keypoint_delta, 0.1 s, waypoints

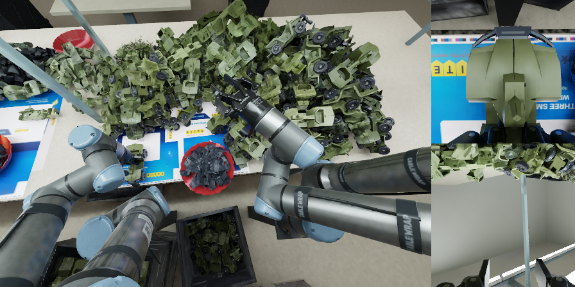R 21 357 337, -69 0 72, -72 0 -69, 52. L -362 710 182, -1 100 1, -99 -1 -12, 16. Camera 759, 2 93 37, 100 -2 0

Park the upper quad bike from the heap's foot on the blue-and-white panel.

R502499501497502499498502497 L501502500475500497525500503
